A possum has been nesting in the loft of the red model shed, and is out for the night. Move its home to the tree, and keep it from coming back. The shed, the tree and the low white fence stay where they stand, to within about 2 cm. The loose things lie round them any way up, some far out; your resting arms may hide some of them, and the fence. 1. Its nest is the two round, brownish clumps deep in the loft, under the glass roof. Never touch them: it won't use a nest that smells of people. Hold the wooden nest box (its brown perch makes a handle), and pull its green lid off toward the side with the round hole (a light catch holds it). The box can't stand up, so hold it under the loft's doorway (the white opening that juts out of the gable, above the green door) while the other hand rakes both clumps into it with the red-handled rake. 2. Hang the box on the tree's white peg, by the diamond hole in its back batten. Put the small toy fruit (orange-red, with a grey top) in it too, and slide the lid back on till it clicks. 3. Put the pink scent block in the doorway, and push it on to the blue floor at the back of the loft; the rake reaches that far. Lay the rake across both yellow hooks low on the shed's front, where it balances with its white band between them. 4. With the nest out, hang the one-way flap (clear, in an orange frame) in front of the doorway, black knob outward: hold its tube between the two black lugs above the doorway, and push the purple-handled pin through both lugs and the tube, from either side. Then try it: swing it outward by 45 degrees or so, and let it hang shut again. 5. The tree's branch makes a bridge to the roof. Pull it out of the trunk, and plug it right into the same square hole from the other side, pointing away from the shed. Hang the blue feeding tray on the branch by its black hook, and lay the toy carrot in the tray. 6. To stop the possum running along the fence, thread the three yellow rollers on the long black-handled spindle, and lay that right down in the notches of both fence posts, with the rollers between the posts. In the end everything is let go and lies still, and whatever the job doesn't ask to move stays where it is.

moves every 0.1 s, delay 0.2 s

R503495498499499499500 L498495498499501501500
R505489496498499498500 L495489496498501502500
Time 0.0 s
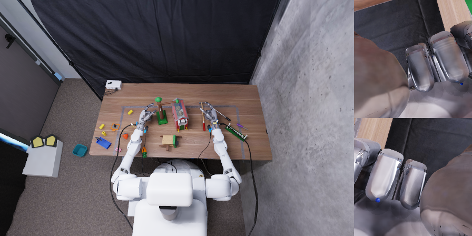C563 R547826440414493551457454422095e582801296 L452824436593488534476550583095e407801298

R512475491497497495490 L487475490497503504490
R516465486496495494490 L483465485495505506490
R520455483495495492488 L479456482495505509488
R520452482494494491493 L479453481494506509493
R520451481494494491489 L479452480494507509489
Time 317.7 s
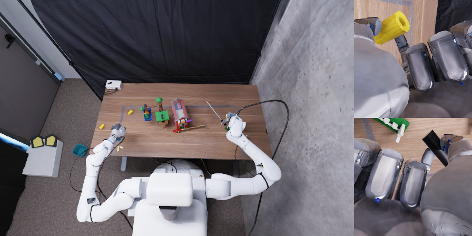C563 R583812398475596487430473434014e618755294 L387818386444568548546478586021e379776251

R476488479501497510490e498520482 L524479492501509492490
R473492479499496509490e496522486 L525479492501509491490
R472495480498496509490 L525480493500508492490
R472497483498496508490 L523480493500508492490
R470500484498495508490 L525479493501509491490
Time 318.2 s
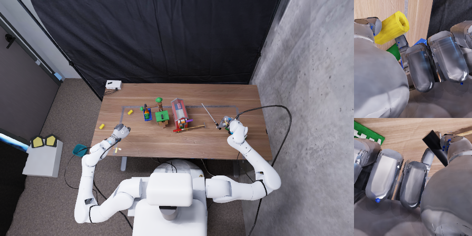C563 R571808388461591484439462431014e617760286 L401809381465576555555469577021e378774251

R469502484497494507490 L523481494501509492490
R469505486497493506490 L524481494500509492490
R468508488496493506490 L525480494500509492490
R466510488496492506490 L525480494501509492490
R466511489496492506490 L525480494501508491490
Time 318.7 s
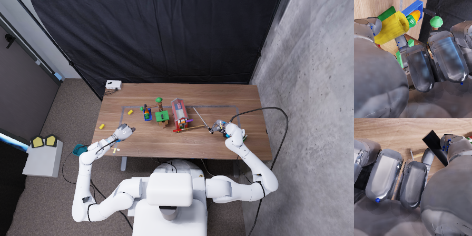C563 R556810380452584476451451428014e616765285 L415799377487580559561459568021e376771253

R465512490495491506490 L525480494500508491490
R466512490495491505490 L526482493500509491490
R479507495497495503490 L516490496500506495490
R478507494497495503490 L505497499
R472510492496493505490
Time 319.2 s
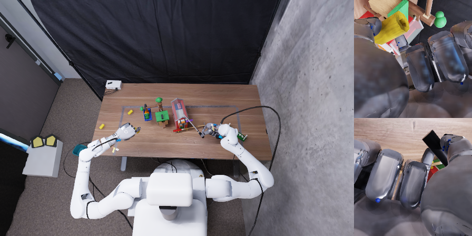C563 R540816375449577462466441426014e613770290 L428789374509580560563449558021e374769256

R465513489495491506490
R478508493497495503490
R478507493497495503490
R472510492496493505490
R466513489495491506490
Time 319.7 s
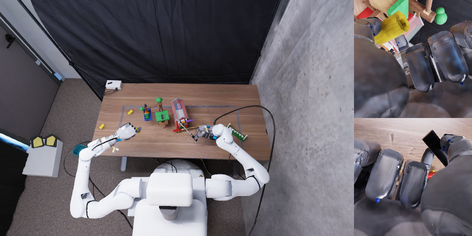C563 R528821371448571452477435427014e610774295 L428789374510580560564449558021e373769257

R479508493497495503490
R478507494497495503490
R472510492496493504490
R465513489495491506490
R479508493497494503490
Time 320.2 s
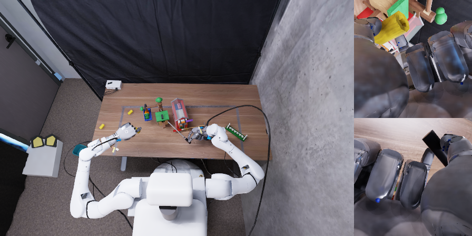C563 R515826367449564442490429430014e605779300 L428789374510580560564449558021e373769257

R479508493497495503490
R473510493496493504490
R466512489495491506490
R478508494497495503490
R479508493497495503490e490503512
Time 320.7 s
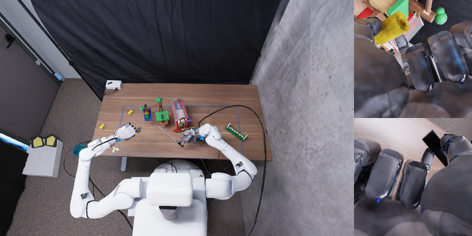C563 R502831363452556432504424435014e599784305 L428789374510580560564449558021e373769257

R473510492496493504490e486505514
R469512490495492505490
R478508493496495503490
R483507495497496503490
R483505496498496503490
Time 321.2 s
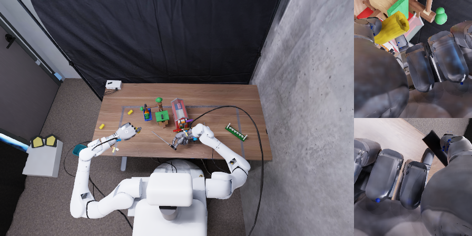C563 R489836358456548424516421441014e591788311 L428789374510580560564449558021e373769257

R484505495498496502490
R487504496498496502490
R489503498499497502490
R491503498499498502490e496498507
R492502498e498497507
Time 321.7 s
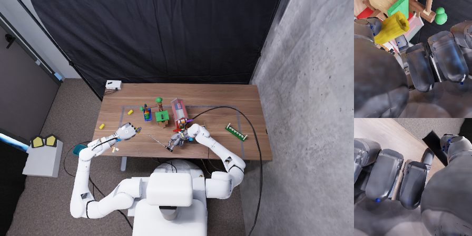C563 R482839356459543419523419445014e586790314 L428789374510580560564449558021e373769257

R494502499499498500490
R494502499499498501490
R492501499
R495500499
R498499500
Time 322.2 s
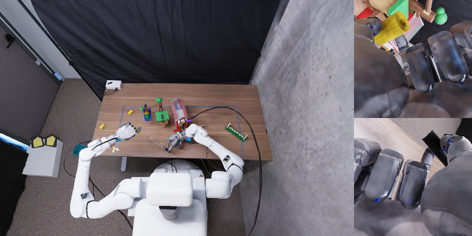C563 R478841355461541418526419448014e584790316 L428789374510580560564449558021e373769257

R499499501
R499499501
R499499501
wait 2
L500504501
L500507502
L502515503501499498490
L503521505501498497490
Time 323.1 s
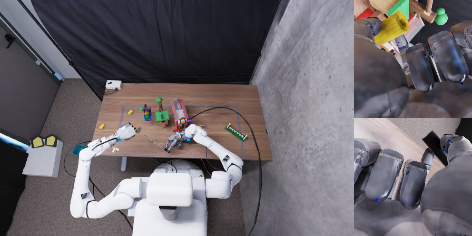C563 R477841355461541417526419448014e584791316 L428790374509580560564449558021e374770257

L505525504500499497490
L504525505501499497490
L504525506501499497490
L505525506500499497490
L504515504
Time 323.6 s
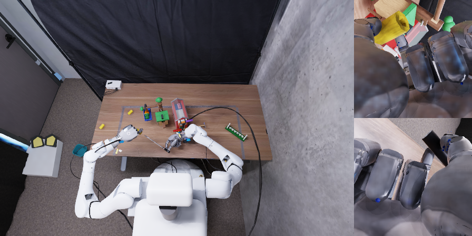C563 R477841355461541417526419448014e584791316 L429801376510578561562447558021e377775256

L504512502500499498490
L504513502501499498490
L503512501
L505507499
L506504499
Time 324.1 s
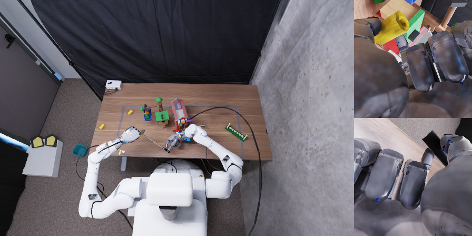C563 R477841355461541417526419448014e584791316 L431809378512578561560445559021e379779256

L508504497
L507505496
L505504497
L505503497
L505503497
